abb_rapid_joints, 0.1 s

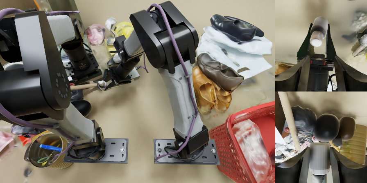R joints 30 127 71 -22 -32 91, 286 160 146, -13 54 -83, -86 -48 -18, 33. L joints 12 89 56 -54 -1 -107, 276 175 240, 5 3 -100, 88 47 5, 40. Camera -85 3 743, 49 2 -87, 1 -100 -1
T_ROB_R: MoveAbsJ [30.5,127.4,70.8,-22.3,-32.5,91.2], vmax, fine, tool0;
T_ROB_R: g_MoveTo 33.0;
T_ROB_L: MoveAbsJ [11.8,88.8,55.9,-54.1,-1.2,-106.6], vmax, fine, tool0;
T_ROB_L: g_MoveTo 40.2;

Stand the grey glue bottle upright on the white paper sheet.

T_ROB_R: MoveAbsJ [29.7,127.4,71.4,-27.3,-32.9,95.7], vmax, fine, tool0;
T_ROB_R: g_MoveTo 0.0;
T_ROB_L: MoveAbsJ [10.3,91.6,55.7,-53.7,-0.9,-109.2], vmax, fine, tool0;
T_ROB_L: g_MoveTo 41.2;
